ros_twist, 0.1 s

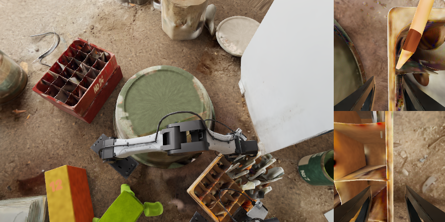R 148 -339 102, 25 -3 -97, -13 -99 0, 53. L 358 -126 110, 26 -4 -96, -12 -99 1, 43. Camera 37 -4 1055, 30 23 -93, 61 -79 0

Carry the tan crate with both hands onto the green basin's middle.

right_twist: {linear: {x: -0.004, y: 0.003, z: -0.002}, angular: {x: 0.00, y: 0.00, z: 0.00}}
right_gripper: {position: 0.052}
left_twist: {linear: {x: 0.001, y: 0.005, z: 0.003}, angular: {x: 0.00, y: 0.00, z: 0.00}}
left_gripper: {position: 0.044}
